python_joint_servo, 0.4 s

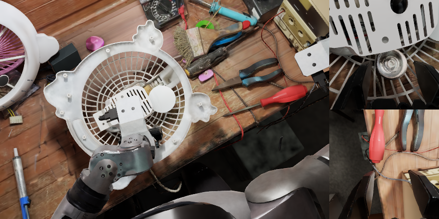R joints -34 -79 38 59 5 -47 72, 202 -388 112, 5 14 -99, 100 3 6, 44. L joints -28 13 -45 -13 -95 43 84, 213 -16 43, 38 -18 -91, -17 -98 13, 54. Camera 67 -11 778, 23 -9 -97, -36 -93 0
right.servo_j([-0.586, -1.373, 0.661, 1.023, 0.087, -0.814, 1.257])
right.gripper.move(0.044)
left.servo_j([-0.487, 0.234, -0.788, -0.227, -1.662, 0.755, 1.473])
left.gripper.move(0.054)

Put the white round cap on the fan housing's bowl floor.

left.servo_j([-0.489, 0.229, -0.799, -0.232, -1.664, 0.761, 1.474])
left.gripper.move(0.053)
